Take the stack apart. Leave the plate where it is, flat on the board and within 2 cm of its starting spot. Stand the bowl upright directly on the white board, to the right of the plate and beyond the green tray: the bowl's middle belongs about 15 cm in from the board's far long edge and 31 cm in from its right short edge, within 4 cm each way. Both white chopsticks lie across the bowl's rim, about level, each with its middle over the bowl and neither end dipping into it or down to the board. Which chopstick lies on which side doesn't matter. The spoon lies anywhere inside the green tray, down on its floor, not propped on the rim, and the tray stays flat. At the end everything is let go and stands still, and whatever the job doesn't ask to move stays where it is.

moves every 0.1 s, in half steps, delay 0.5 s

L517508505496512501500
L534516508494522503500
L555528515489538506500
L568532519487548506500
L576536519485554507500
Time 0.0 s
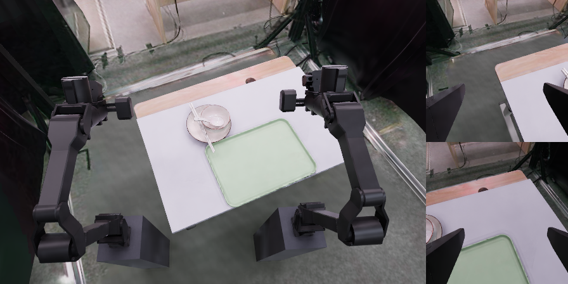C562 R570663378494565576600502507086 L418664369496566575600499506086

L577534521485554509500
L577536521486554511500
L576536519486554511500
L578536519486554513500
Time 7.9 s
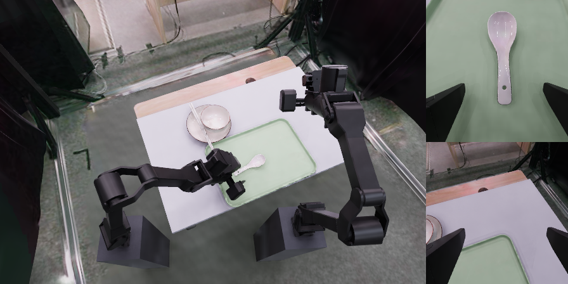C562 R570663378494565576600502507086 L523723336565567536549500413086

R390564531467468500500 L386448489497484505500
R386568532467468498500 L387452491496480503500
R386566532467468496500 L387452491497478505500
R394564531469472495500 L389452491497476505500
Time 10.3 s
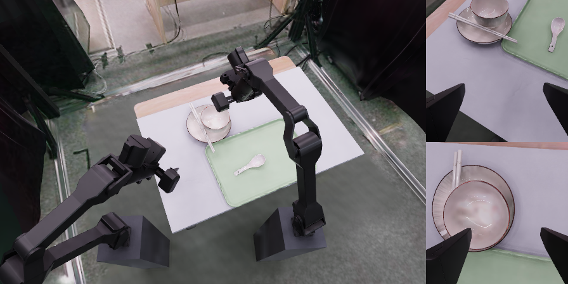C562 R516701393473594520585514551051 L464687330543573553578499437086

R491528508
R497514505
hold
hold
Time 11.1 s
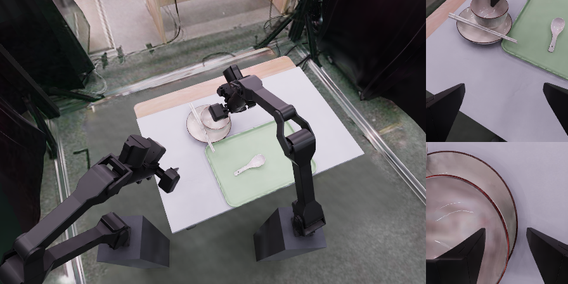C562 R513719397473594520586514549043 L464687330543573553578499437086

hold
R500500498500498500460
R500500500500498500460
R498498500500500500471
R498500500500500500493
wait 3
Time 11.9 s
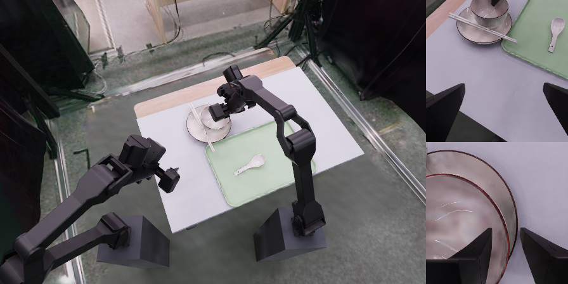C562 R513719397473594520586514549008 L464687330543573553578499437086

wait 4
R500486500
R500474500
R511456504500502500497
R524442508500506500497
R559450522500514500497
R585466532500522500497
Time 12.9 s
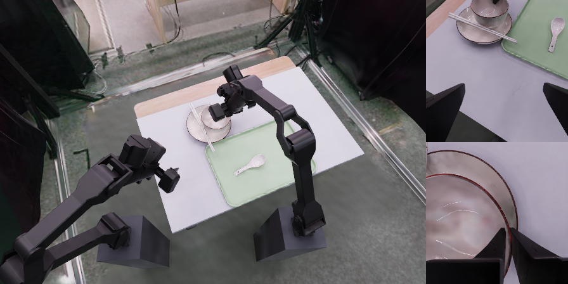C562 R513718397473594520586514549003 L464687330543573553578499437086

R606490538500526500497
R610502540500526500497
R606508538500526500497
R602508537500526500497
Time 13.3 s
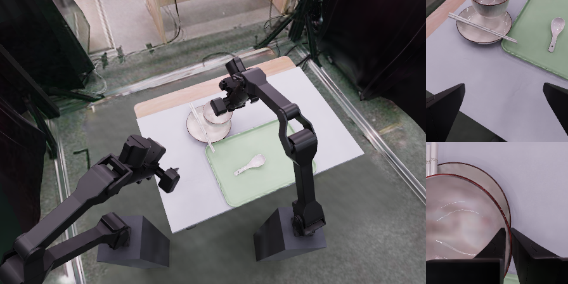C562 R518708399474594521588514546003 L464687330543573553578499437086

R587516532500522500497
R578522529500518500497
R561534522500514500497
R543540515500510500497
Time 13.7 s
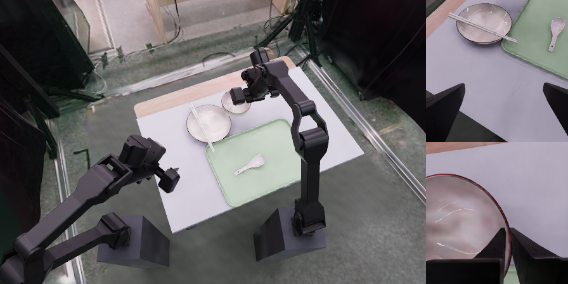C562 R540708407478594526595514528003 L464687330543573553578499437086

R524542508500506500497
R511540502
R502528500
R500518500
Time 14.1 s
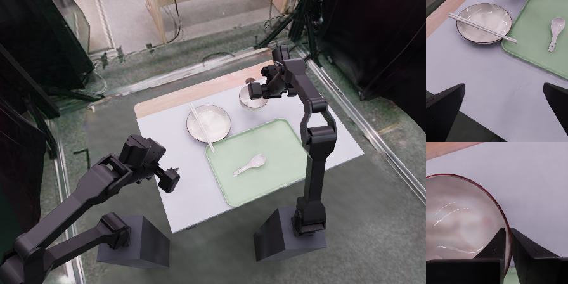C562 R556712413482594528598514516003 L464687330543573553578499437086

R500508502
R500502500
hold
hold
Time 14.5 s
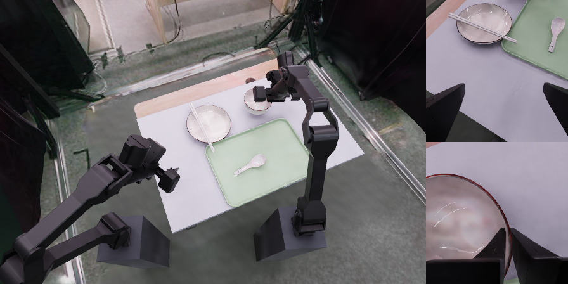C562 R559720414483594529598514513003 L464687330543573553578499437086

R502504500
R500508500
R500508498
R500500500
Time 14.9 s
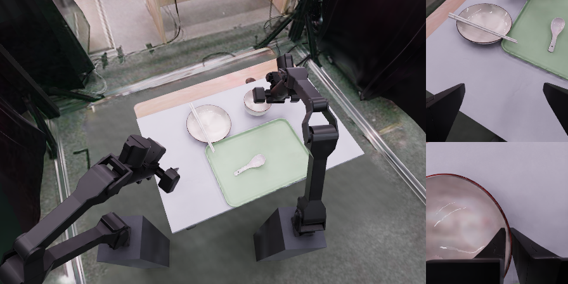C562 R559720414483594529598514513003 L464687330543573553578499437086

R500500500
hold
hold
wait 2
R498500498500500500540
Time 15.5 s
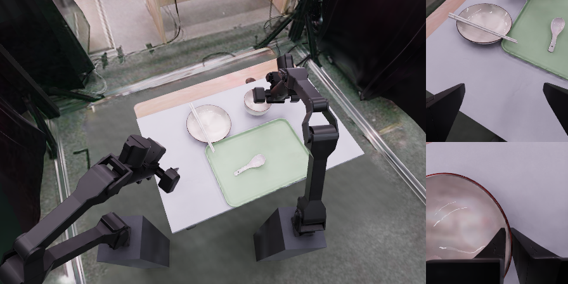C562 R559721414483594529598514513003 L464687330543573553578499437086

R500500500502500500540
R502502500500500500534
R502500500500500500513
R505478495
R508462486
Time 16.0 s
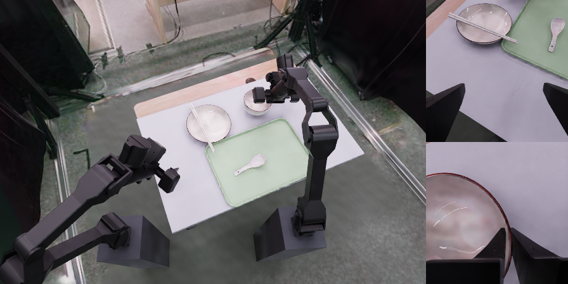C562 R559721414483594529598514513010 L464687330543573553578499437086

R503430473502504500500
R500410464502506498500
R455430451501498496500
R409456445501490494500
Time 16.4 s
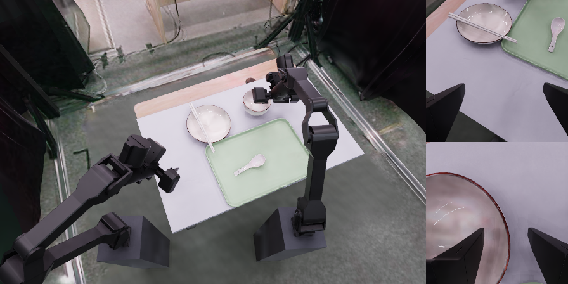C562 R559720413483594529598514513046 L464687330543573553578499437086

R380488442501486494500
R379496444503484493500
R379500448503484493500
R379500448503484493500
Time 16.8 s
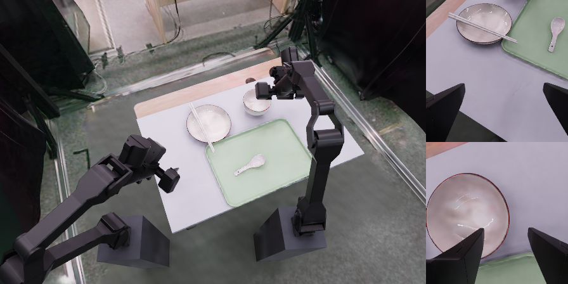C562 R558705407485594531599512512046 L464687330543573553578499437086

R378498450505484495500
R378500450505484495500
R382500452503486495500
R390500452503488495500
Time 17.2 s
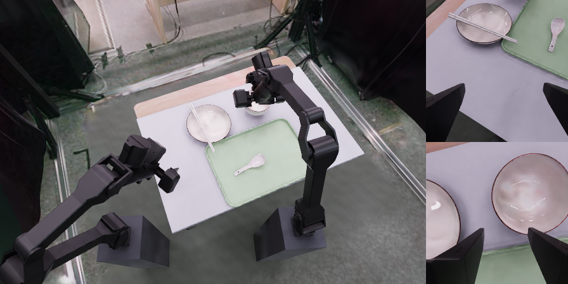C562 R533703396486594530597507524046 L464687330543573553578499437086

R410500461503490495500
R423498469504490497500
R450500480502494498500
R467500487
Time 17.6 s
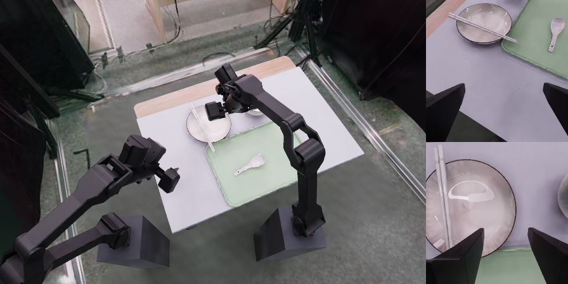C562 R508703385486594531594503534046 L464687330543573553578499437086

R487500496
R496500499
hold
hold
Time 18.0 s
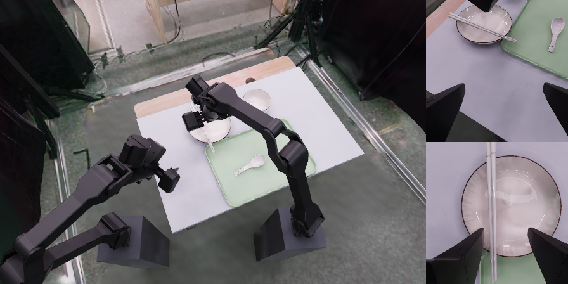C562 R492703378486594532591499541046 L464687330543573553578499437086

hold
hold
R496520511
R492538524
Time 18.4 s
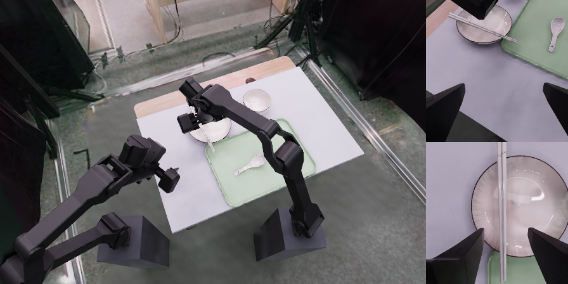C562 R491703377487594532591499541046 L464687330543573553578499437086

R489562530500498500500
R487570533
R488564526
R489556520
R494540513
R496528511
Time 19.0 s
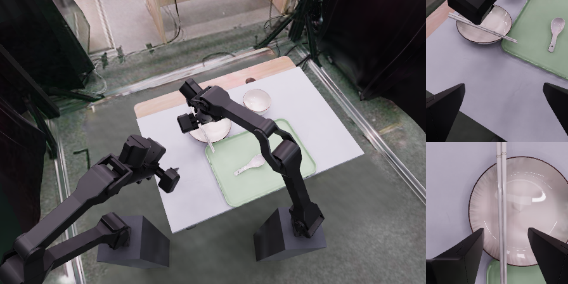C562 R490710381487594532592499540046 L464687330543573553578499437086

R497512505
R498504502
hold
hold
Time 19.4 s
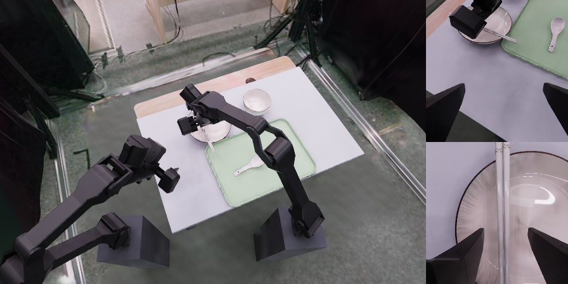C562 R488721385487594532591499541046 L464687330543573553578499437086

hold
hold
R500500500500500500460
R500500498500500500460
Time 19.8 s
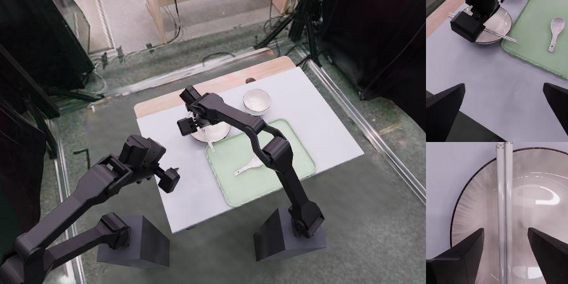C562 R488723386486594532591499541046 L464687330543573553578499437086

R500500500500500500470
R500502498500500500490
R500502500500500500491
R500502500500500500491
R500500500500500500491
hold
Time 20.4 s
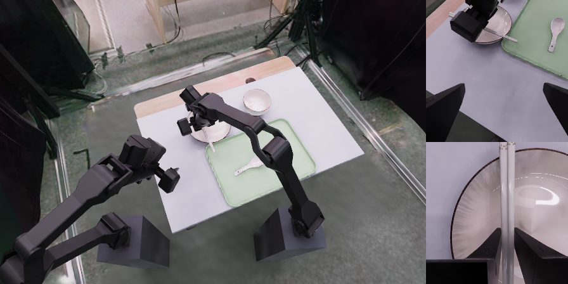C562 R488723386486594532591499541010 L464687330543573553578499437086

hold
hold
hold
hold
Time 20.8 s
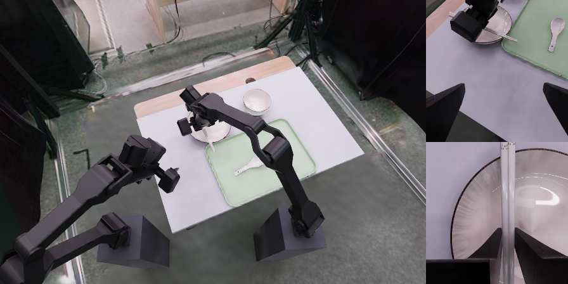C562 R488723386486594532591499541009 L464687330543573553578499437086

hold
R500484500
R500466500
R516444507500496500491
R531426517502494502491
R569438533
R593456543
R610476550
R612486549
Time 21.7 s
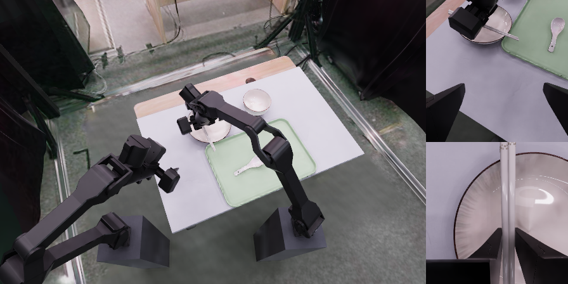C562 R488718386487594532591499542009 L464687330543573553578499437086

R610490550500502500491
R608488548
R601488545
R593490543500502500491
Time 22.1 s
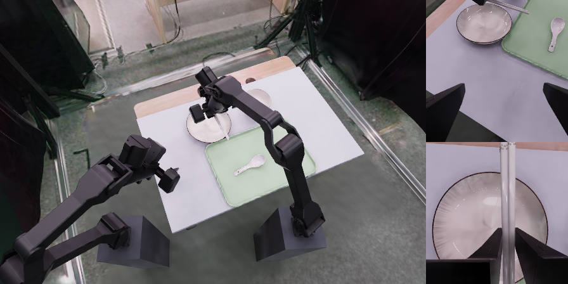C562 R505708395486594532590499543009 L464687330543573553578499437086

R582496539
R573502534
R559516526
R546526520
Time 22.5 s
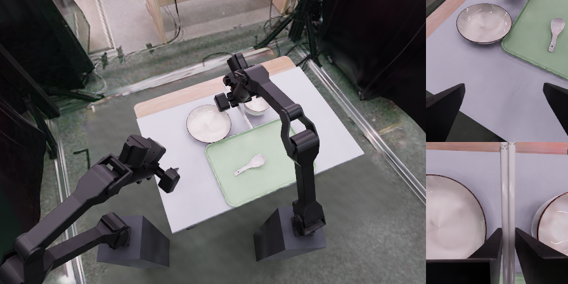C562 R527706405486594531591500542009 L464687330543573553578499437086

R524530512
R511532506
R502524502
R502516500
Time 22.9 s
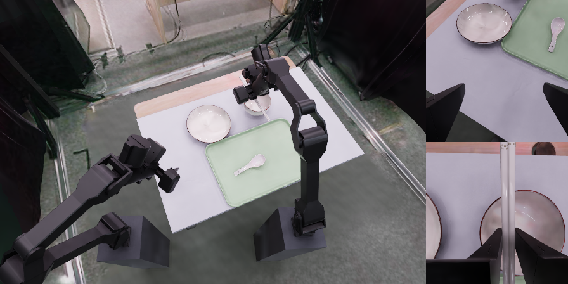C562 R542707412486594531591500541009 L464687330543573553578499437086

R500506502
hold
hold
hold
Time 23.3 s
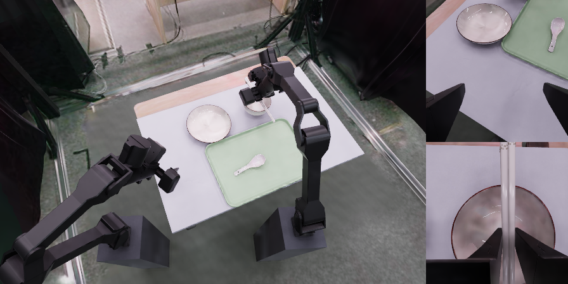C562 R545714413486594531591501541009 L464687330543573553578499437086

hold
hold
hold
hold
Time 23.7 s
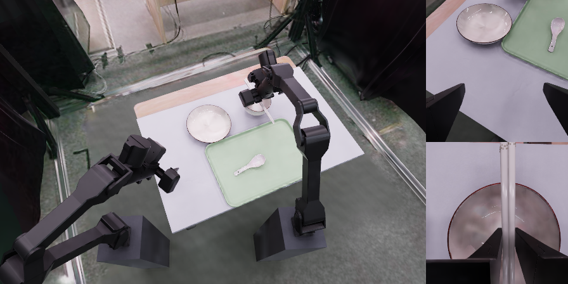C562 R545714413485594531591501541009 L464687330543573553578499437086

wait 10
R500502500500500500540
R500502500500500500540
R500502498500500500540
R500500500500500500523
R503480493
R506462487
R512436474505506503500
R518420462509510505500
R527412443515516505500
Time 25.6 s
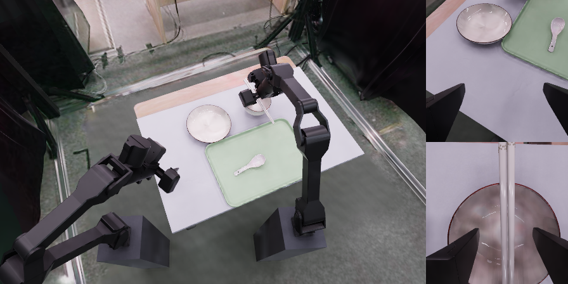C562 R545714413485594531591501541057 L464687330543573553578499437086

R532410427519518505500
R537416422519522505500
R537418422519522507500
R531434432515518505500
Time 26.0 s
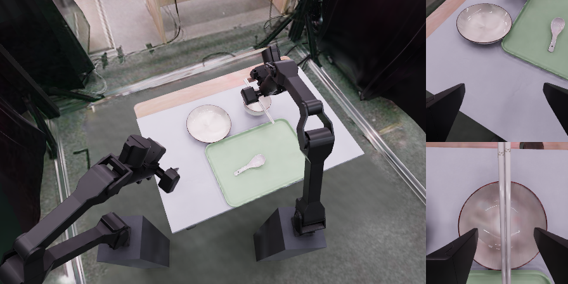C562 R547703409485593534592501538058 L464687330543573553578499437086

R527444445513514504500
R518466462507510503500
R512478474504506501500
R506492489
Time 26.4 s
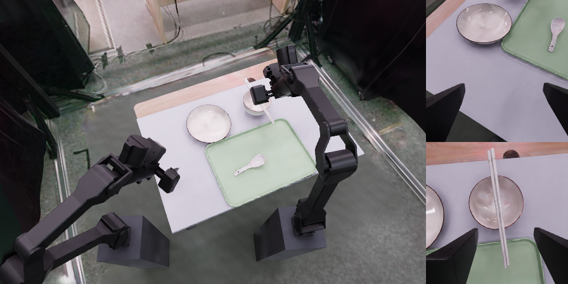C562 R554685394487587548597500526058 L464687330543573553578499437086

R503498495
hold
hold
hold
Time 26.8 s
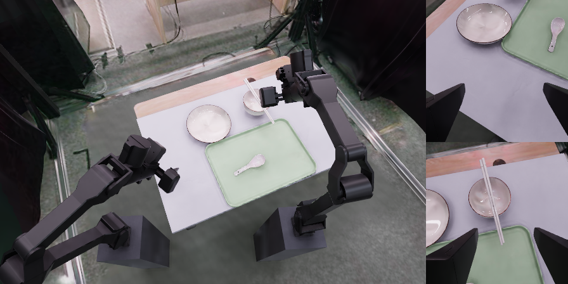C562 R558676386489583555598501519058 L464687330543573553578499437086

hold
hold
hold
hold
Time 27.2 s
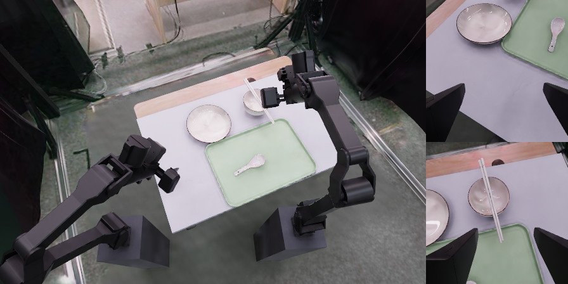C562 R558675386489583555598500518058 L464687330543573553578499437086

hold
hold
hold
hold
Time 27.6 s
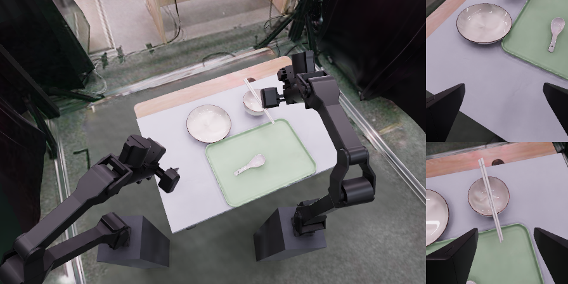C562 R558675385489583555598500518058 L464687330543573553578499437086

hold
hold
hold
hold
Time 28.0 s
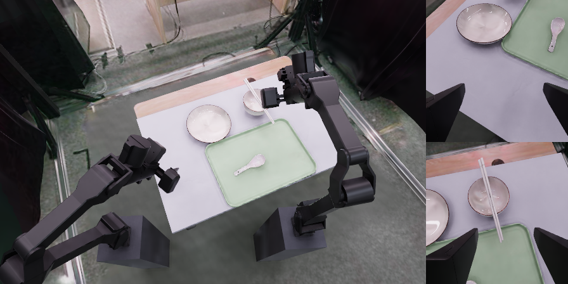C562 R558675385489583555598500518058 L464687330543573553578499437086

done
